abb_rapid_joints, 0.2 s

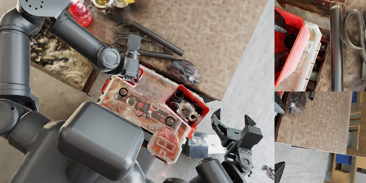R joints 19 -8 -28 -153 17 71 58, 378 -342 183, 78 21 -58, 27 -96 2, 95. L joints 92 144 61 -123 161 -24 72, 319 96 36, 4 12 -99, 35 -93 -10, 40. Camera 148 -50 1061, 12 7 -99, 50 -87 0
T_ROB_R: MoveAbsJ [18.6,-8.4,-27.9,-152.7,16.9,71.1,57.8], vmax, fine, tool0;
T_ROB_R: g_MoveTo 94.6;
T_ROB_L: MoveAbsJ [91.8,144.2,60.8,-123.3,161.5,-24.4,71.8], vmax, fine, tool0;
T_ROB_L: g_MoveTo 40.5;

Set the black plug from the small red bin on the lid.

T_ROB_L: MoveAbsJ [92.2,144.4,60.4,-122.9,161.1,-24.2,71.3], vmax, fine, tool0;
T_ROB_L: g_MoveTo 41.6;
